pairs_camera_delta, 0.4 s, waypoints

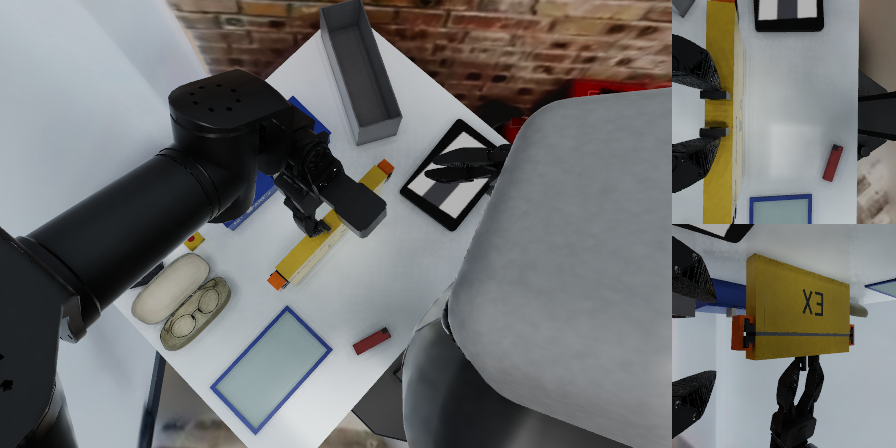R 174 -103 764, -100 3 0, -1 -19 -98, 68. L -8 -11 695, 19 36 91, -69 71 -14, 44. Camera 854, 0 -19 -98

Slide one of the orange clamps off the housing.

R: position x=-75 y=+5 z=+4 rotation rx=-0.3 ry=-0.3 rz=+0.0 grip=-1 | L: position x=+0 y=+0 z=+0 grip=-44
